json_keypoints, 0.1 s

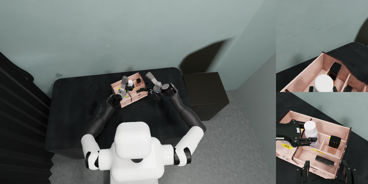R 580 -76 197, 53 58 -61, 74 -67 0, 71. L 627 38 150, 80 -41 -44, -46 -89 -1, 44. Camera -105 -3 1369, 47 -1 -88, -4 -100 0
{"right": {"points": [516.0, -146.2, 270.4, 546.3, -45.3, 197.0, 613.7, -107.0, 196.8]}, "left": {"points": [531.2, 87.2, 202.8, 612.6, 9.7, 149.9, 641.8, 66.4, 150.4]}}

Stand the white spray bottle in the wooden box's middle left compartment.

{"right": {"points": [516.0, -146.1, 270.3, 545.7, -44.8, 196.9, 614.0, -107.1, 196.7]}, "left": {"points": [531.1, 87.2, 202.6, 621.4, 27.0, 150.0, 632.7, 48.8, 150.1]}}
